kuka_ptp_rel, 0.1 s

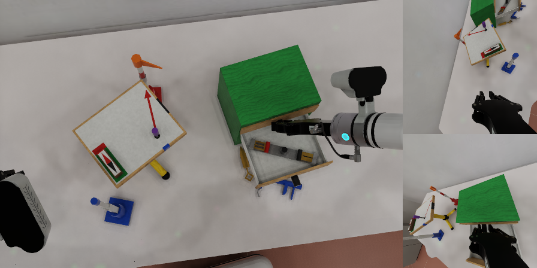R joints 53 55 -7 93 60 14 -105, 364 -203 127, 39 48 -79, 7 -87 -50, 26. L joints -35 -35 148 130 138 40 -182, 341 293 231, 52 -7 -85, -85 -14 -51, 22. Camera 171 13 935, 25 -6 -97, -23 -97 0

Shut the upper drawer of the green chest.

R: PTP_REL {A1 -0.32, A2 -0.07, A3 0.20, A4 0.19, A5 0.11, A6 -0.18, A7 -0.25}
R: GRIP(27.2)
